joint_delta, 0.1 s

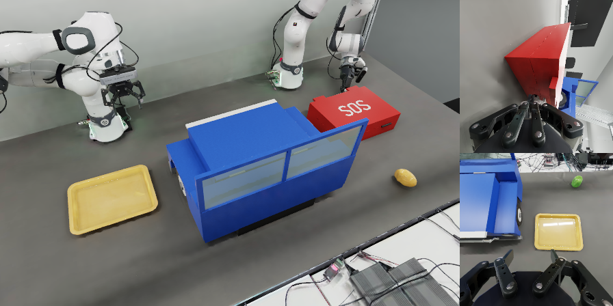R joints -99 79 141 -159 -57 91 69, 313 -417 334, 34 0 -94, 0 -100 0, 84. L joints 47 24 24 -151 -72 104 80, 273 704 54, 71 -56 -42, 40 -16 90, 0. Camera 1335 -459 1077, -64 29 -71, 41 91 0

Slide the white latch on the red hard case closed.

R500500500500500500500501 L484495490482481523507499
